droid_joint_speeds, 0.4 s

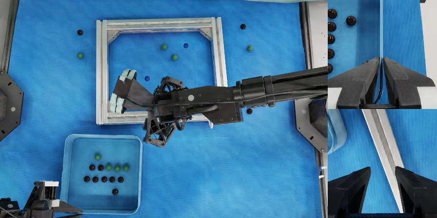R joints 5 20 4 -7 51 25, -23 14 93, 7 25 -97, 96 -26 1, 28. L joints -65 8 44 -104 -44 54, -258 193 62, 0 -73 -68, -100 0 0, 3. Camera -159 11 791, 21 -3 -98, 2 -100 3

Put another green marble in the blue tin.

[-0.20, -0.25, 0.48, 0.08, -0.16, -0.15, 0.56, 0.00, 0.00, 0.00, 0.00, 0.00, 0.00, 1.00]
